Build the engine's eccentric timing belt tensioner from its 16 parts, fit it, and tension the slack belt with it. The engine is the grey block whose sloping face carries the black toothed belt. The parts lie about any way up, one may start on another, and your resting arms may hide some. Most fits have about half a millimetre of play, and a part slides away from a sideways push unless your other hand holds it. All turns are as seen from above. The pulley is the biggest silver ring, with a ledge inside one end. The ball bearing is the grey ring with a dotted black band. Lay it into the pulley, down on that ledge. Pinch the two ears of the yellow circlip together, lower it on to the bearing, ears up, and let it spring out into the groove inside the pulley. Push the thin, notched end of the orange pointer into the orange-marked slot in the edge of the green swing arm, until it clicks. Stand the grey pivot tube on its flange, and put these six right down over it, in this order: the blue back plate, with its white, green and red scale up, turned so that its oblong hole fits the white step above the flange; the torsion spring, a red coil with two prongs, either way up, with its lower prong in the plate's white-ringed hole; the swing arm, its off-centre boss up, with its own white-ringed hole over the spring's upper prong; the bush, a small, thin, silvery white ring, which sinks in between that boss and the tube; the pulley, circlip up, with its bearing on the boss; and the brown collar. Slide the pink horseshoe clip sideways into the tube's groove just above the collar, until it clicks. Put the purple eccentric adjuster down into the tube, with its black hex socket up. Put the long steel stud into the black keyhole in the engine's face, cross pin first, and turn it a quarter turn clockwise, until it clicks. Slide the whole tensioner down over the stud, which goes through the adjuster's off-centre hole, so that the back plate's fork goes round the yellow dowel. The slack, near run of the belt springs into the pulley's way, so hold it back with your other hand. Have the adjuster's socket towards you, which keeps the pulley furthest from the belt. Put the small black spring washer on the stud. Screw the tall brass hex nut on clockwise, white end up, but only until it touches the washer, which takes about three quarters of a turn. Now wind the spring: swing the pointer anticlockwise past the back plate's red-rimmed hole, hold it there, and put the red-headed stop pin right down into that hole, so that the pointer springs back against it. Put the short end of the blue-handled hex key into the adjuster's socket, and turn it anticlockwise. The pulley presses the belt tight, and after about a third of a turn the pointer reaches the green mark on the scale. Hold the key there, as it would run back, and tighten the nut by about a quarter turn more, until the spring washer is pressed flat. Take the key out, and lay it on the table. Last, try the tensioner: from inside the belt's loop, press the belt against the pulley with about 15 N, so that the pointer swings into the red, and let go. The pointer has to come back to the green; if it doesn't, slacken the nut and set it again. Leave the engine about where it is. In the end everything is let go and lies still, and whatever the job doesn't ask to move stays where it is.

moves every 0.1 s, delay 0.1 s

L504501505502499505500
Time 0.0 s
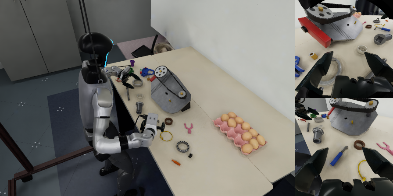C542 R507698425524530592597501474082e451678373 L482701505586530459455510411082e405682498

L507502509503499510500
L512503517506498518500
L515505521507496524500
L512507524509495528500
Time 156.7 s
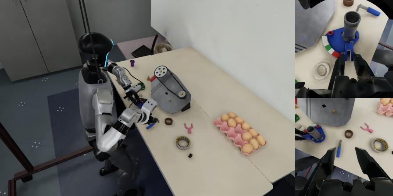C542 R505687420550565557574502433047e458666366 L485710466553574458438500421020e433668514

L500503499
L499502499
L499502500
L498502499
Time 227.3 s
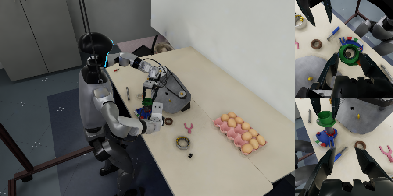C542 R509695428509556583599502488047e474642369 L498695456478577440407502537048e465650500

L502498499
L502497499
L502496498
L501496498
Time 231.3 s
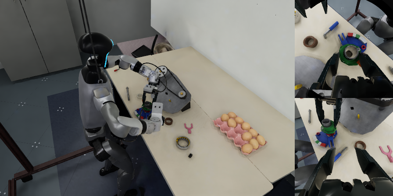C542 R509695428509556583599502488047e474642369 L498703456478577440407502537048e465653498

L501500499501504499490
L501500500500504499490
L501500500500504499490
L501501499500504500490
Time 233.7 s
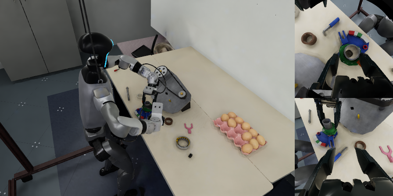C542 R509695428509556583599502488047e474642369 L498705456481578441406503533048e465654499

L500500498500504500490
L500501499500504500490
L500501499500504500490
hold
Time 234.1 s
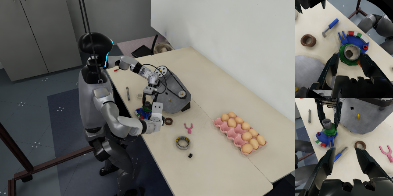C542 R509695428509556583599502488047e474642369 L498705456479578441407503537048e465654497

hold
hold
hold
hold
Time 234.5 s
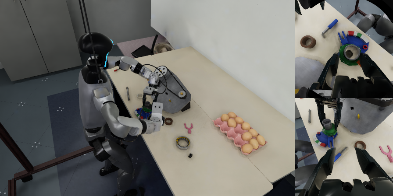C542 R509695428509556583599502488047e474642369 L498705455478578441408503539048e466655497

hold
L500501500500500500514
L500501500500500500511
L500500500500500500509
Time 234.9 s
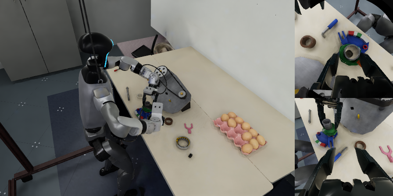C542 R509695428509556583599502488047e474642369 L498706455477578441408502539058e466655497

hold
hold
hold
hold
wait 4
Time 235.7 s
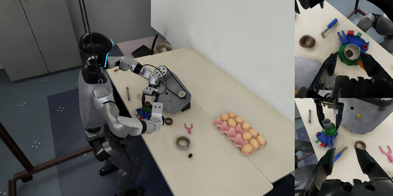C542 R509695428509556583599502488047e474642369 L498706456477578442408503539058e466654497

hold
L500490500
L500479500
L498468499499500501494
L497462498497499502494
L489471516492491504500
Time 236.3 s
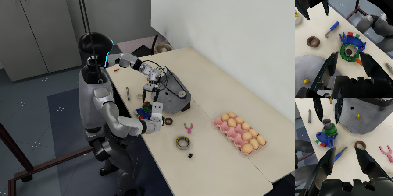C542 R509695428509556583599502488047e474642369 L499698457479579443408503538054e464650500

L482481533488483505500
L476499546490476504500
L474512546493474503500
L478522540499477501500
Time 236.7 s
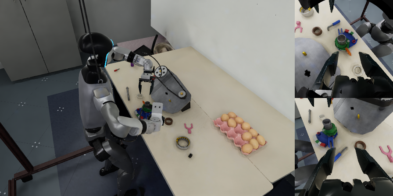C542 R509695428509556583599502488047e474642369 L492695475494573432400501509052e452647512

L482527534503481501500
L488525523504487500500
L491523518505491500500
L495514508503496500500
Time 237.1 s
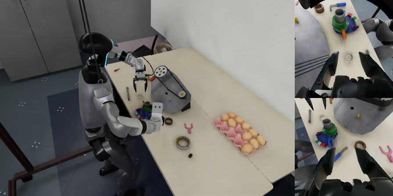C542 R509695428509556583599502488047e474642369 L487703485507575435401500489052e442648517

L497507503
L498503501
L497502500
L498502500
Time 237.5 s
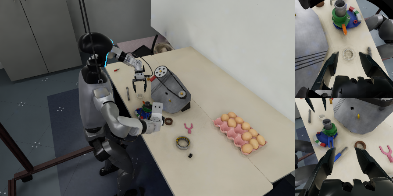C542 R509695428509556583599502488047e474642369 L487704486508576436401500488052e441648517

L498502500
L498502500
L498502500
L498502500
L498502500
L498502500
L498502500
L498502500
L498502500
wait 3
R509499496499506501534 L499507500
R518499492498511501534 L500511500
R532497486497519503520 L501514499
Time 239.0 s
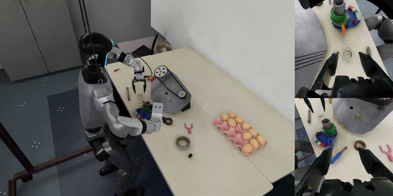C542 R512695427512557581598503483077e474642370 L486706486508576436401500488052e441649517

R542495482496524503500 L501514500
R547496477495529504500 L500512500
R547498475495530505500 L500510501
R541502472495531505500 L500506500
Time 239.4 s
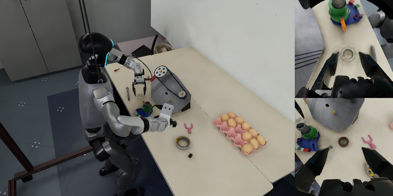C542 R525694422531561573590505457080e475642370 L486710486508576436401500488052e442652517

R536506468494531505500 L500503500
R528510465494530505500
R524512464495530505500
R520512465495528504500
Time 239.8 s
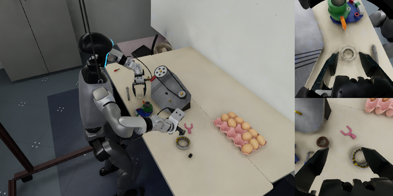C542 R537698409552570549565505424080e477645371 L486711486508576436401500488052e442652517

R517510468496526504500
R513507475496520503500
R510506480497516502500
R506502489498509501500
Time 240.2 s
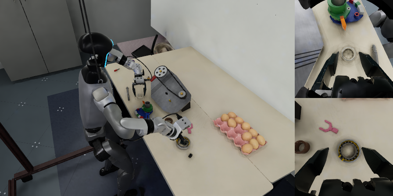C542 R542701400559574532544504411080e478647372 L486711486508576436401500488052e442652517

R504500495500504500500
R502498499
R502498500
R502498501
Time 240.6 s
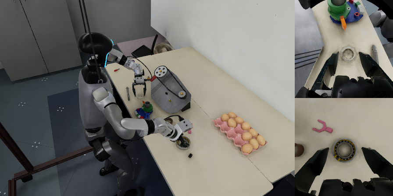C542 R542702398560575528539503408080e478648372 L486711486508576436401500488052e442652517

R502498500
R501498500
R501498501
R501498501
R502498500
R502498500
R501498500
R501498501
R501498501
R502498500
R502498500
R502498500
R501498501 L500500500500500500460
R501498501 L500500500500500500460
R502498501 L500500500500500500462
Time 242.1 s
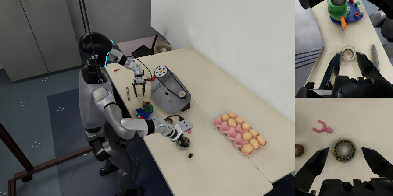C542 R543702398560575528539503408080e478648372 L486711486508576436401500488037e442652517

R502498500 L500500500500500500465
R501498500 L500500500500500500465
R502498500 L500500500500500500465
R502498501
R501498500
R501498501
R502498501
R502498500
R502498500
R501498500
R502498500
R502497501
R502498500
R501498500
R502497500
R502497500
R502498500 L500492500
R502498500 L500484500
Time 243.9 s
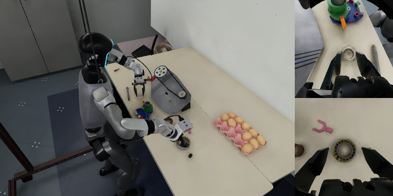C542 R543702398560575528539503408080e478648372 L486711486508576436401500488035e442652517

R502498500 L503477493499502500490
R502498501 L507474485498503500490
R501498501 L513472470496505500490
R501498501 L517471458494506500490
